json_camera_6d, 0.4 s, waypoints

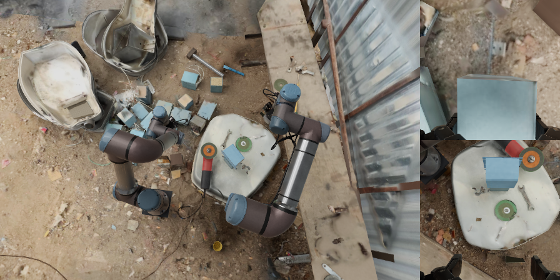R 314 -90 1277, 0 31 95, -61 -75 24, 88. L -293 -70 1768, 0 30 95, -61 75 -24, 87. Camera 1615, 0 -30 -95
{"right": {"position": [0.314, -0.090, 1.277], "rotation": [-0.792, 0.582, -0.185, -0.611, -0.753, 0.244], "gripper": 0.088}, "left": {"position": [-0.293, -0.070, 1.768], "rotation": [0.789, 0.586, -0.183, -0.614, 0.751, -0.242], "gripper": 0.087}}

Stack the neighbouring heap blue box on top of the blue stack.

{"right": {"position": [0.315, -0.090, 1.276], "rotation": [-0.795, 0.579, -0.181, -0.607, -0.753, 0.255], "gripper": 0.087}, "left": {"position": [-0.293, -0.070, 1.769], "rotation": [0.791, 0.584, -0.181, -0.611, 0.754, -0.241], "gripper": 0.047}}
